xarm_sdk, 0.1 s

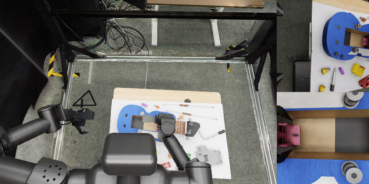R 322 -176 50, 0 2 -100, 99 -11 0, 48. L 300 260 191, 0 -42 -91, -100 0 0, 107. Camera 59 -16 1364, 36 -1 -93, 3 -100 2
right.set_servo_cartesian([321.9, -175.6, 50.4, -179.9, -1.2, 83.5])
right.set_gripper_position(380)
left.set_servo_cartesian([299.8, 259.7, 191.0, 179.8, -25.0, -89.7])
left.set_gripper_position(850)

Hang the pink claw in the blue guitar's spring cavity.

right.set_servo_cartesian([321.9, -175.6, 50.4, -180.0, -1.2, 83.5])
right.set_gripper_position(77)
left.set_servo_cartesian([299.8, 259.7, 191.0, 179.7, -25.0, -89.7])
